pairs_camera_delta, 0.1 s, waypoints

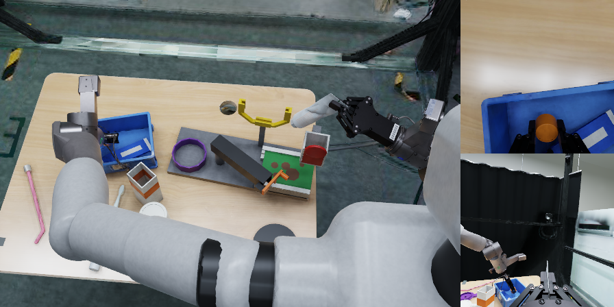R 204 -100 940, -87 -49 -5, 43 -81 41, 1. L -326 -34 1257, -3 2 100, 100 -7 3, 28. Camera 1115, 0 -49 -87

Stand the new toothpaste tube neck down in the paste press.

R: position x=-4 y=-4 z=-11 rotation rx=-1.9 ry=+6.8 rz=-6.2 grip=-1 | L: rotation rx=+0.2 ry=-0.1 rz=+0.0 grip=-28
